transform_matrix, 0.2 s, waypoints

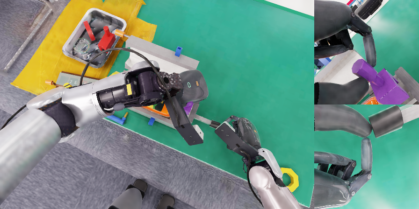R 420 -75 46, 3 68 -73, 100 -4 0, 3, tips 43 119 77, 47 113 138, 32 95 72, 10 104 72, -13 111 70. L 406 68 163, 6 5 -100, -75 66 -1, 16, tips 38 -127 87, 44 -124 145, 18 -97 70, -3 -104 71, -18 -108 68. Camera 203 77 759, 25 12 -96, 45 -89 0
right matrix: 0.033 0.999 0.030 0.420 0.729 -0.044 0.683 -0.075 0.684 -0.001 -0.730 0.046; gripper: 0.003; thumb: 0.043 0.119 0.077; index: 0.047 0.113 0.138; middle: 0.032 0.095 0.072; ring: 0.010 0.104 0.072; little: -0.013 0.111 0.070
left matrix: -0.662 -0.747 0.061 0.406 -0.745 0.665 0.055 0.068 -0.082 -0.009 -0.997 0.163; gripper: 0.016; thumb: 0.038 -0.127 0.087; index: 0.044 -0.124 0.145; middle: 0.018 -0.097 0.070; ring: -0.003 -0.104 0.071; little: -0.018 -0.108 0.068

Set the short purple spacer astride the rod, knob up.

right matrix: 0.024 0.999 0.024 0.419 0.726 -0.034 0.687 -0.072 0.688 0.001 -0.726 0.048; gripper: 0.002; index: 0.048 0.113 0.138
left matrix: -0.665 -0.745 0.057 0.404 -0.743 0.667 0.054 0.068 -0.078 -0.007 -0.997 0.156; gripper: 0.010; index: 0.043 -0.124 0.145
